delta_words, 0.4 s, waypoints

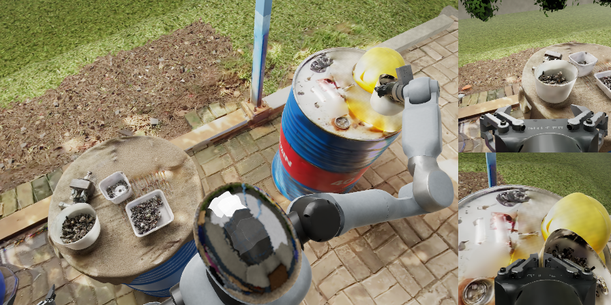R 616 959 867, -1 71 71, 95 -21 23, 9. L -543 924 93, -20 59 78, 97 1 25, 102. Camera 1117, 0 87 50, 100 0 0

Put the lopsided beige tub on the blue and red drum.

R right 4 down 42 near 1 ccw 1 close 9
